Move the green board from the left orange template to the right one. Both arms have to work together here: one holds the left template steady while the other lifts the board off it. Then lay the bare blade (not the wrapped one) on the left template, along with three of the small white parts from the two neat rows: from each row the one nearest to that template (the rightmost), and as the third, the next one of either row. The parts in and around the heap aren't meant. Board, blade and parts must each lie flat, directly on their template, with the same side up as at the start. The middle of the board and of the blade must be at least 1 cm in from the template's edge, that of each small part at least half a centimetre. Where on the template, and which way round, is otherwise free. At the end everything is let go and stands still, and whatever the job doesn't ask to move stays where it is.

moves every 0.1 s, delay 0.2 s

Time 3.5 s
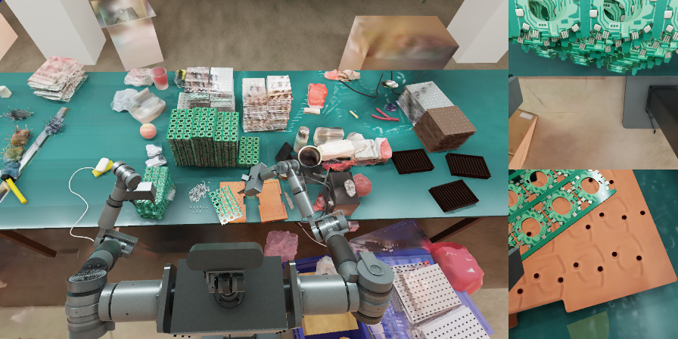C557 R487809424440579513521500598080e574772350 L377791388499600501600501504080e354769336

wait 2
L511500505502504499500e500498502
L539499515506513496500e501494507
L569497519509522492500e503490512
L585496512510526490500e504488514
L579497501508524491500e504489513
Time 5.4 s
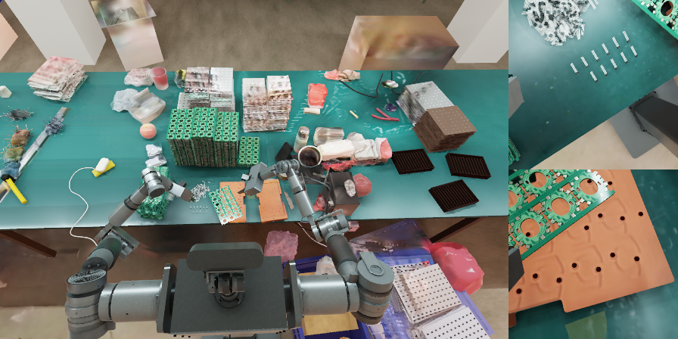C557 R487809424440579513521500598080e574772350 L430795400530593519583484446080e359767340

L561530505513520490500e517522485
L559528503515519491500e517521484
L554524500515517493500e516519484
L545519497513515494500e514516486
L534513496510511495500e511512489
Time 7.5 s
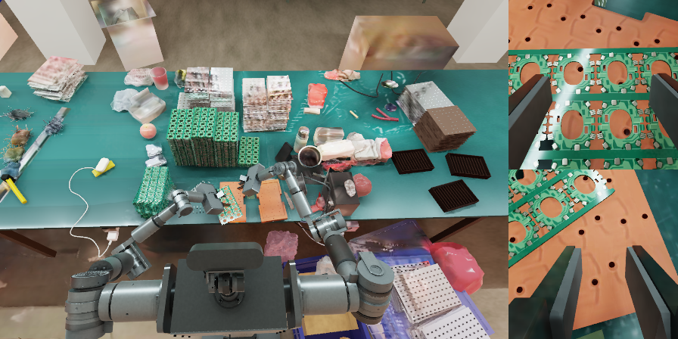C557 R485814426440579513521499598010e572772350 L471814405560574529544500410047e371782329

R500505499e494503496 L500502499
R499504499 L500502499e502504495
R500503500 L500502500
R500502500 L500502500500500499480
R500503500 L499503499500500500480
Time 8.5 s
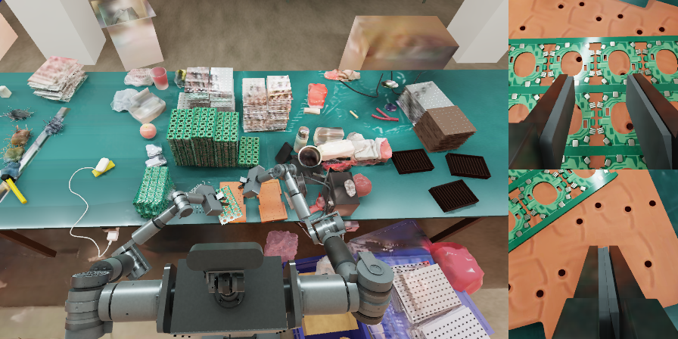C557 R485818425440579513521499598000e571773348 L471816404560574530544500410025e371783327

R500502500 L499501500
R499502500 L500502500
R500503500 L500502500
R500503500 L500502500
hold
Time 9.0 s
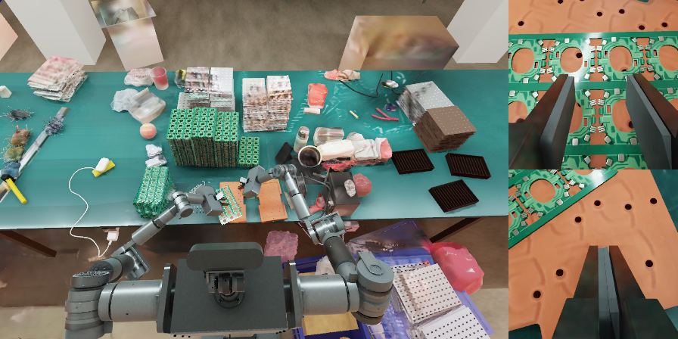C557 R485819426440579513521499598000e570773348 L470817404560574529544500410025e371784327

R500502499 L500501499
R500502499 L500502500
R500503500 L500502500
hold
Re495501498
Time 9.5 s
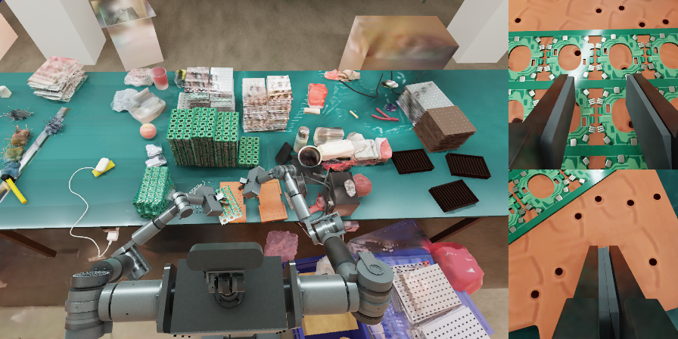C557 R485820426440579513521499598000e570774347 L471818404560574529544500410025e371784327

Re495501498
R499499499
hold
hold
hold
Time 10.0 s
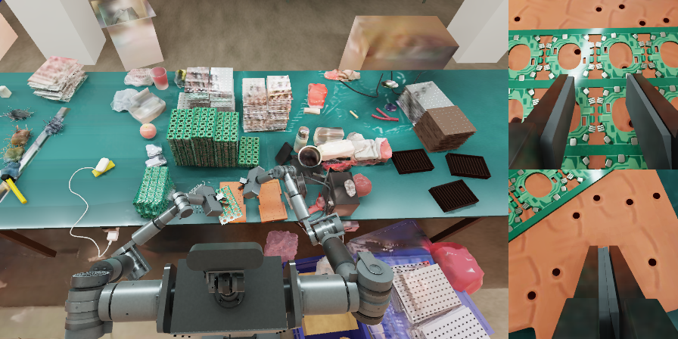C557 R485820426440579513521499598000e569774347 L471818404560574529544500410025e371784326

R500501500 L499503500
R500502500 L497505501
R500502500 L498505501
R500503500 L499504501
R500502500 L500503500
L500502499
L500502500500500500484
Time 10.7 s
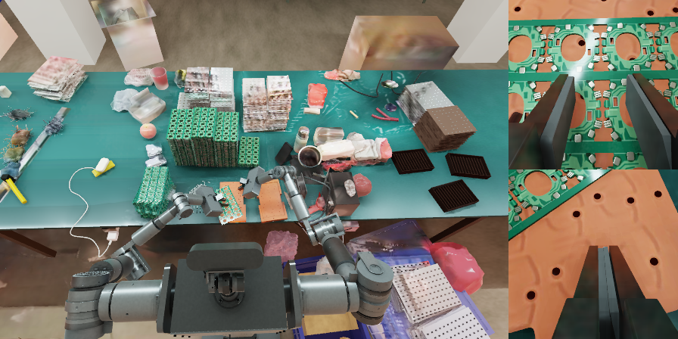C557 R485820426440579513521499598000e569774347 L470820405560574530544500410025e370784326

L500501500500500500484
L500501500500500500495
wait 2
L500496500500500501505
L500492500
L500489500
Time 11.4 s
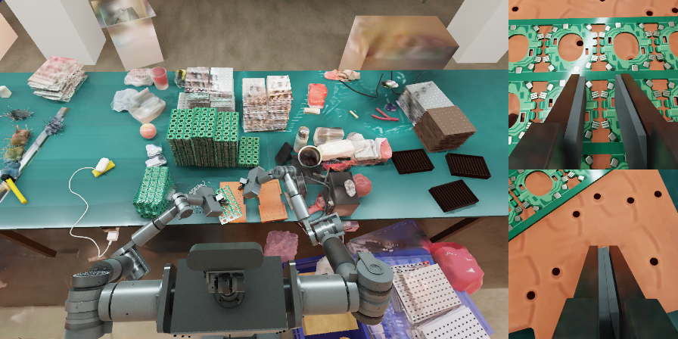C557 R485820426440579513521499598000e569774347 L470820404560574530544500410014e370784326

L500488500
L501489501
L501490501
L500490500
L500491500
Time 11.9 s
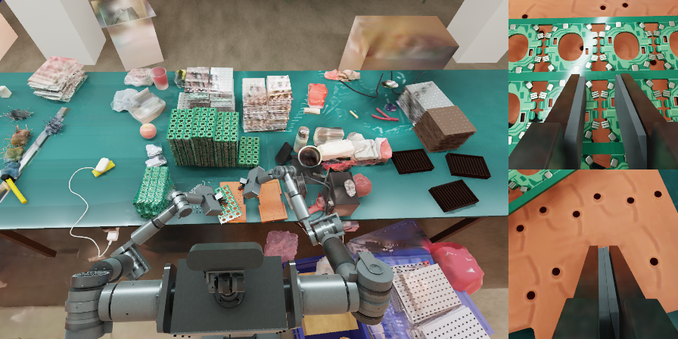C557 R485820426440579513521499598000e569774347 L469816404559575529544500410014e370783327

L500492501
R500495499 L500490501
R500489499 L501487500
R500492501 L501491500
R500492501500500500528 L500491501
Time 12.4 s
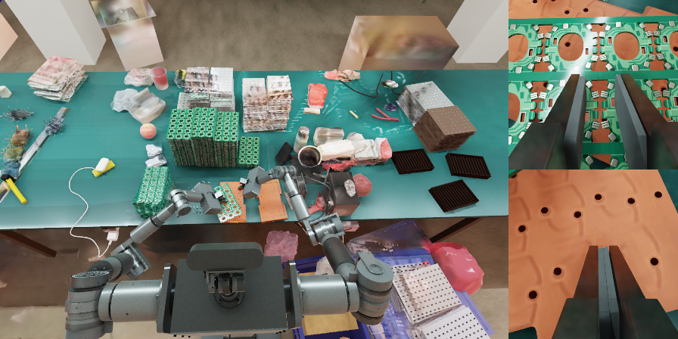C557 R484819425440579513521500598000e569774347 L469811404559575529544500410014e370782329

R500488500500500500528 L500488501
R500489501500500500513 L501490501
R501496501 L500495500
hold
hold
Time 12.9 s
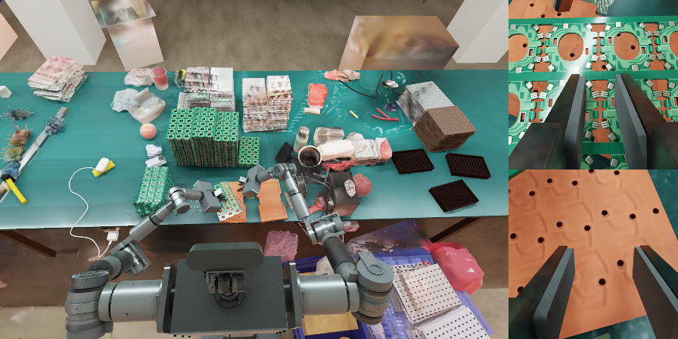C557 R484815425440579512520500598028e570773348 L469807404559575529544500410014e370781331

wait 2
R512495504500501501500e509500501
R543480510500504501500e532500505
R579465513500507499500e559498507
R601458508500508497500e576493505
R604458498500507496500e579490499
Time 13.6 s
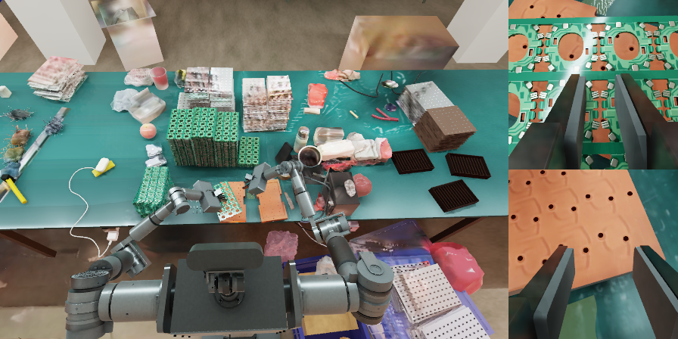C557 R501807428440578514525502597028e582772349 L469807404559575529544500410014e370781331

R589466490501506495500e568489494
R558480491501504496500e545492494
R525494496e519496497
R506499500
hold
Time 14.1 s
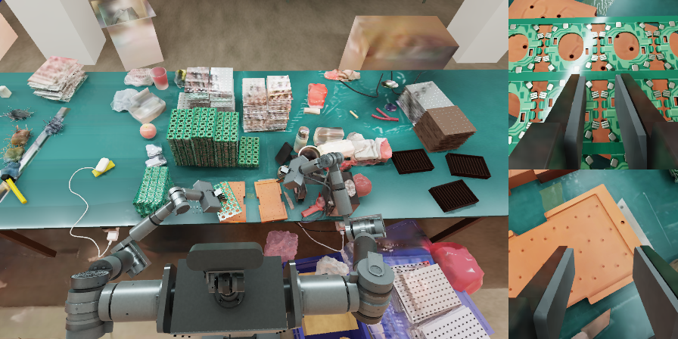C557 R537793426446582519533500594028e609769350 L469807404559575529544500410014e371781331

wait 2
L508503501e506502500
L527511502499499499500e524505500
L552518500498499499500e546507500
L574520494498499499500e564506500
L588516488e573502498
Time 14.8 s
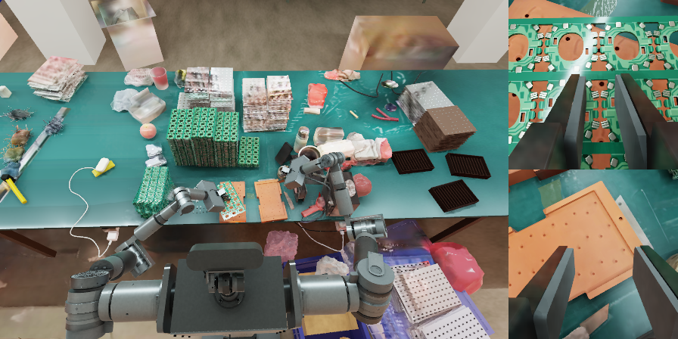C557 R537793426446582519533500594028e610769350 L479811406559575530546500411014e381781332

L591510483499502499500e575496495
L585502480500503500500e570491494
L570495481501503500500e556489494
L544494486e534492495
L518496493e513497497
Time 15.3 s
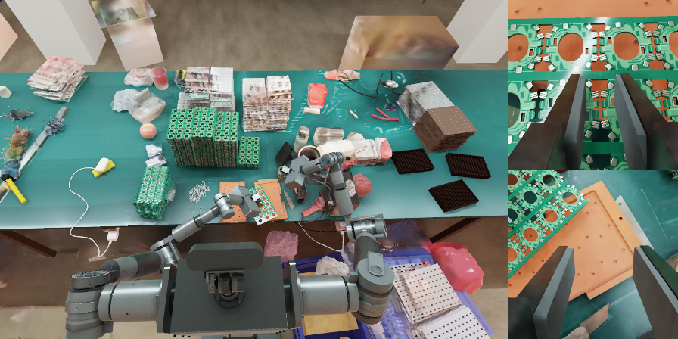C557 R537793426446582519533500594028e610769350 L518816402559575529545500410014e410780332

L505498498
hold
hold
hold
hold
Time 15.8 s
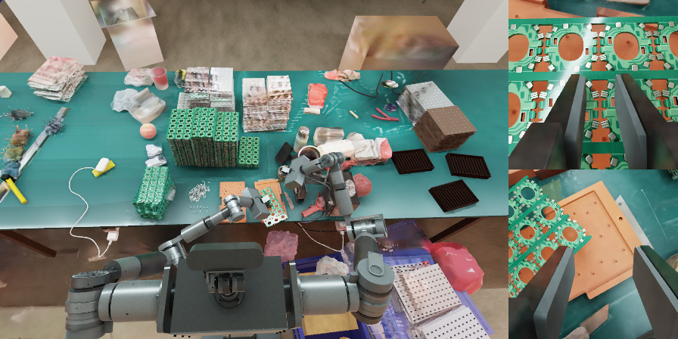C557 R537793426446582519533500594028e610769350 L526814400560575529543500410014e418779331

L500505500
L500509500
L499510500
L500505500
L500504500e494499504
L500504500e493500504
L498506499
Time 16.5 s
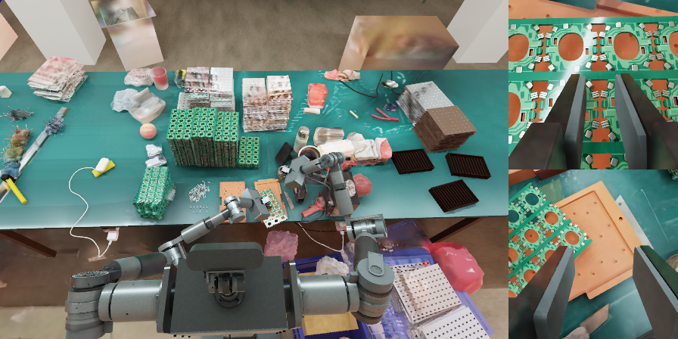C557 R537793426446582519533500594028e610769350 L527818399560575528544499410014e418779331

L499503500
L500502500501500500514
L500501500501500500513
hold
hold
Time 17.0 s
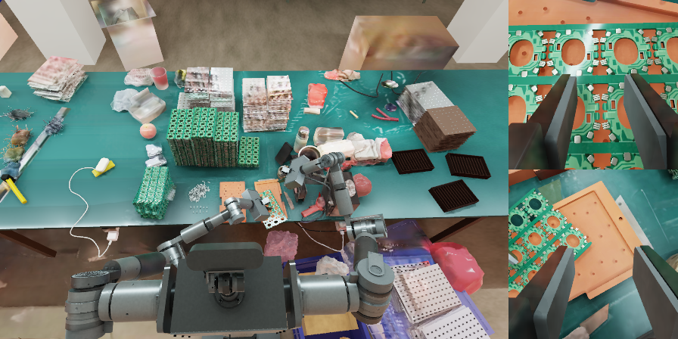C557 R537793426446582519533500594028e610769350 L526819400560574529543501410027e417779331

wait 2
L500496500
L500492500
L500489500500500500486
L501486500500500500486
L501485501
L500491501
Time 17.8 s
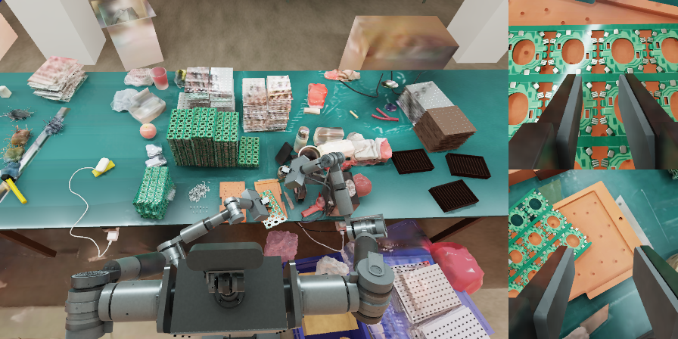C557 R537793426446582519533500594028e610769350 L525817399559575529544500410014e417779331

L500497501
hold
hold
L496502500498498500500e498500501
L482505500494494503500e493499505
L465508501489489506500e487497510
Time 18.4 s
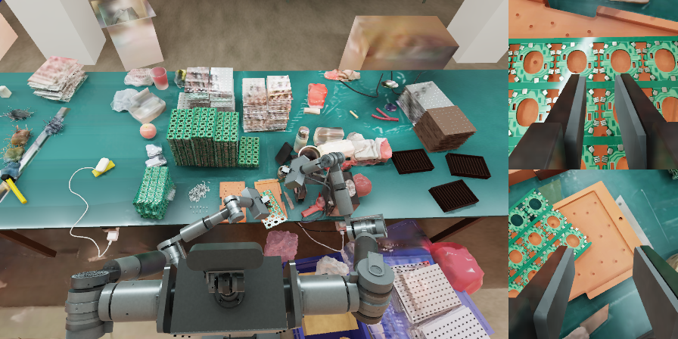C557 R537793426446582519533500594028e610769350 L526814399560575529545499411014e416778333

L452508503485484508500e481495514
L441507503484481510500e478493517
L436504502485480511500e475492517
L436501501487479511500e476491516
L442498501490481511500e479491514
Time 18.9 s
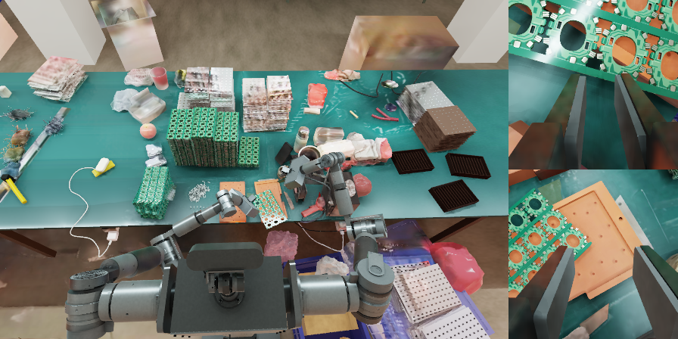C557 R537793426446582519533500594028e610769350 L499819397539590520571484432014e408775338

L454496501493485509500e484492512
L473496502496491505500e490495507
L490498502499497502500e496498503
L498500501
hold
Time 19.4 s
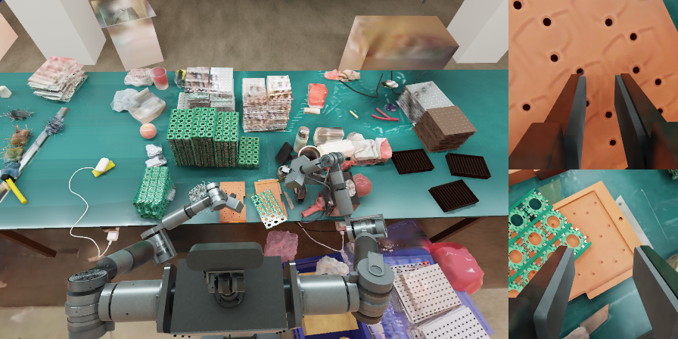C557 R537793426446582519533500594028e610769350 L479818396523596515587487453014e399772343

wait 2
L488502500498496501500e495500500
L460507500493485505500e485500502
L430511500488474510500e474500503
L417509499487469512500e469499503
L423505498490472512500e470498502
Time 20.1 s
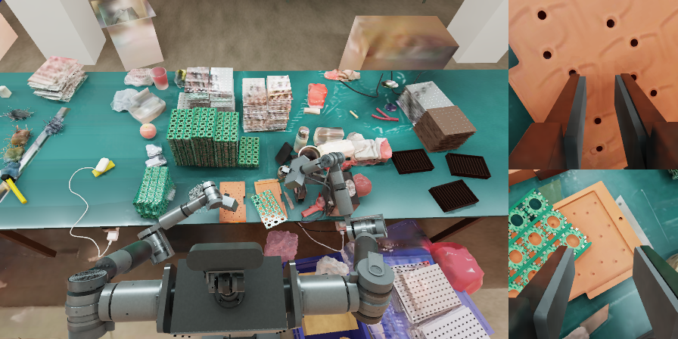C557 R537793426446582519533500594028e610769350 L463820395512599508596490475014e395772343

L449502498494482508500e480499501
L479500500498493503500e491500500
L496500500
hold
hold
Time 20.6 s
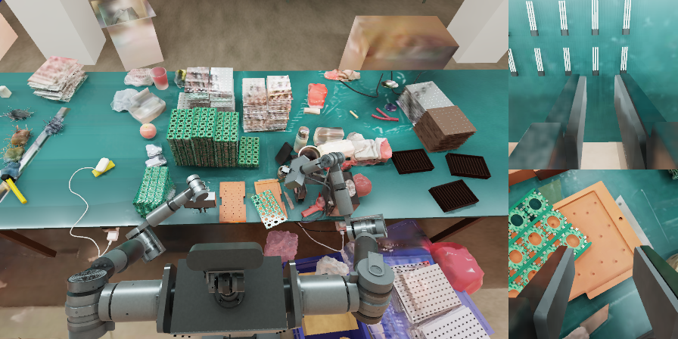C557 R537793426446582519533500594028e609769350 L440822393499600500600501504014e385772344

hold
R499500505e496499502
R497501518501502500500e488498506
R493502533503503501500e477497511
R488506542503502502500e467495514
R482513542502502502500e459492516
R475521536500500500500e454491515
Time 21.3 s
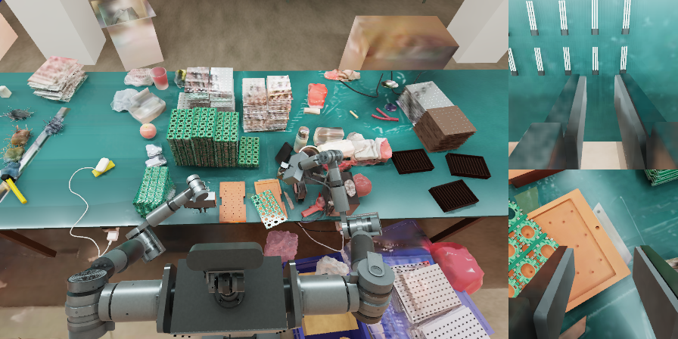C557 R535794436446581523536497593028e603768352 L440822393499600500600501504014e385772344

R467530524498497499500e451488514
R458534512497495499500e452487511
R454536499496492498500e455487508
R455532490496491498500e461487505
R462524487496492499500e471490503
